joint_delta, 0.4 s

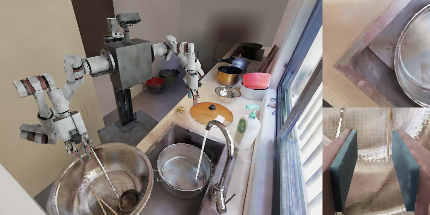R joints 155 -47 -93 -93 49 141 7, 476 -536 195, 24 1 -97, 0 -100 -1, 25. L joints -154 -103 141 -87 -45 133 -133, 511 96 209, 8 12 -99, 87 -49 1, 77. Camera 979 -579 713, -61 55 -56, 67 74 0

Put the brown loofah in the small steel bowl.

R500500500500500500500501 L588570468418431497642501
